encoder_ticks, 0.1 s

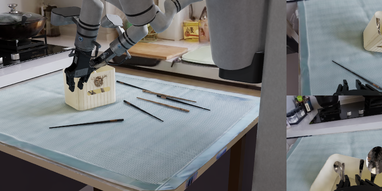R joints 81 124 -149 -41 -166 -44 282, 531 89 121, 76 22 -62, 14 -97 -18, 19. L joints -14 -75 98 103 122 77 -195, 371 327 153, 37 -8 -92, -21 -98 0, 24. Camera -435 1183 511, 52 -79 -32, -84 -55 -1
2970,3455,349,1579,155,1542,5251,19,1885,1194,3163,3224,3441,2925,-170,24

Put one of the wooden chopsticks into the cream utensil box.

2976,3451,337,1577,164,1543,5256,20,1885,1194,3163,3224,3441,2925,-170,24
